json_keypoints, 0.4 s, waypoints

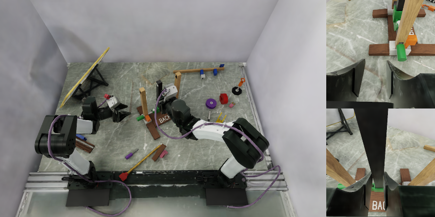R 352 -11 171, 86 49 -13, 49 -87 0, 20. L 336 160 89, 47 -86 -19, -88 -48 -3, 42. Camera -180 -11 963, 51 -2 -86, -1 -100 1
{"right": {"points": [248.0, -69.2, 187.4, 341.7, 6.8, 171.3, 361.4, -28.0, 171.3]}, "left": {"points": [279.3, 262.9, 112.1, 309.0, 145.1, 87.8, 363.2, 174.5, 89.8]}}

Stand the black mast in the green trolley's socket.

{"right": {"points": [248.2, -69.1, 173.0, 346.7, -1.9, 156.2, 356.5, -19.3, 156.2]}, "left": {"points": [279.2, 263.0, 111.6, 308.5, 144.9, 87.4, 363.4, 174.7, 89.7]}}
